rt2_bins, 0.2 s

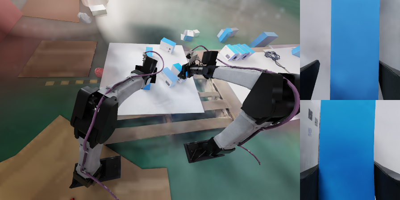R 521 -289 64, 69 39 -61, 46 -89 -4, 62. L 512 -4 54, 75 -11 -65, -19 -98 -4, 87. Camera 113 57 557, 39 -12 -91, -14 -99 7

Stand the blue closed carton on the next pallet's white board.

0 115 111 134 128 126 115 192 120 136 151 127 128 128 0
